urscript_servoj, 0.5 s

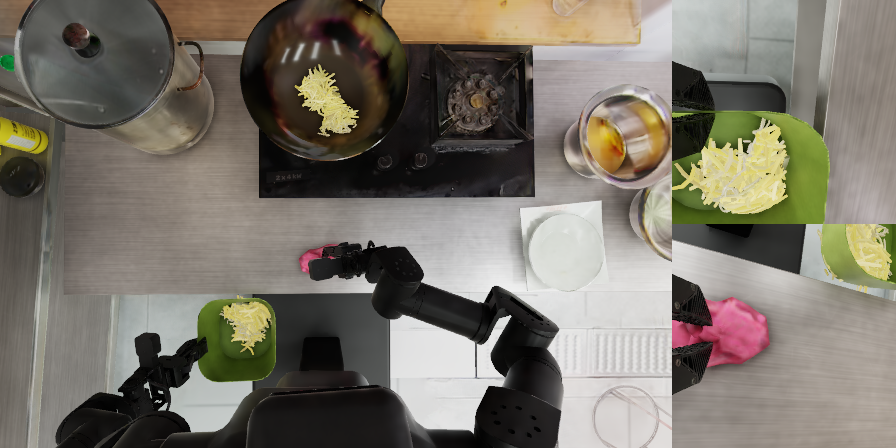R joints -18 -36 70 -115 17 49 46, 210 -9 45, -8 41 -91, 99 16 -1, 16. L joints 79 58 -1 -110 62 1 1, -18 339 20, 26 -28 -92, 1 -96 29, 2. Camera 299 0 1095, 1 -4 -100, 0 -100 4
servoj([-0.3067, -0.6254, 1.2256, -2.0043, 0.2928, 0.8529, 0.8091]) # right
rq_move(212) # right
servoj([1.3770, 1.0109, -0.0172, -1.9161, 1.0755, 0.0096, 0.0201]) # left
rq_move(250) # left

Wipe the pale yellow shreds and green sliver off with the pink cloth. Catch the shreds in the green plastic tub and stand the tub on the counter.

servoj([-0.3018, -0.6717, 1.1792, -2.1266, 0.3359, 0.9202, 0.9030]) # right
rq_move(24) # right
servoj([1.8313, 1.0880, 0.5631, -2.2377, 1.2853, 0.1586, 0.0930]) # left
rq_move(255) # left
